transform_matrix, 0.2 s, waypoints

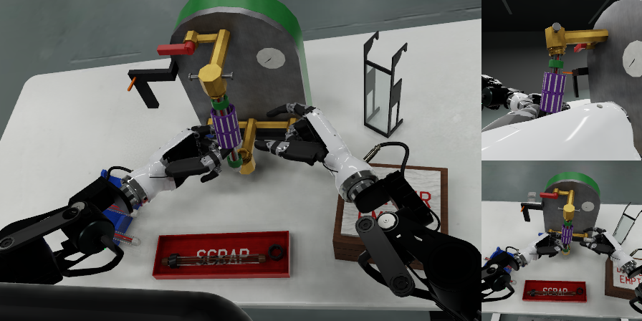R 430 -67 155, 19 94 28, 98 -17 -11, 52, tips -42 116 190, -42 184 204, -49 122 152, -69 128 142, -89 134 133. L 417 -10 135, 20 -95 25, 96 14 -24, 14, tips 37 103 197, 40 153 209, 44 111 154, 66 116 149, 87 119 142. Camera 6 -209 714, 53 25 -81, 13 -97 -22
right matrix: 0.054 0.979 0.195 0.430 -0.293 -0.171 0.941 -0.067 0.955 -0.107 0.278 0.155; gripper: 0.052; thumb: -0.042 0.116 0.190; index: -0.042 0.184 0.204; middle: -0.049 0.122 0.152; ring: -0.069 0.128 0.142; little: -0.089 0.134 0.133
left matrix: -0.199 0.960 0.198 0.417 -0.284 0.136 -0.949 -0.010 -0.938 -0.245 0.246 0.135; gripper: 0.014; thumb: 0.037 0.103 0.197; index: 0.040 0.153 0.209; middle: 0.044 0.111 0.154; ring: 0.066 0.116 0.149; little: 0.087 0.119 0.142

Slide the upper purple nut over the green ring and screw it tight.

right matrix: 0.061 0.979 0.193 0.430 -0.300 -0.167 0.939 -0.066 0.952 -0.115 0.284 0.155; gripper: 0.058; thumb: -0.042 0.117 0.190; index: -0.042 0.183 0.204; middle: -0.049 0.122 0.151
left matrix: -0.139 0.974 0.181 0.425 -0.283 0.136 -0.949 -0.010 -0.949 -0.184 0.257 0.137; gripper: 0.000
